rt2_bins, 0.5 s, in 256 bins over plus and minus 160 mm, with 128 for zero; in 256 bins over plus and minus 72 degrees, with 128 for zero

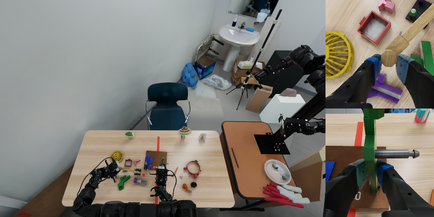R 343 -59 99, 96 -8 -25, -8 -100 2, 8. L 315 255 99, 45 -49 -75, -83 -53 -15, 18. Camera -68 -62 1273, 62 0 -78, -1 -100 -1

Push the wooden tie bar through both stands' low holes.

0 128 128 128 128 128 128 255 170 106 108 135 151 153 255
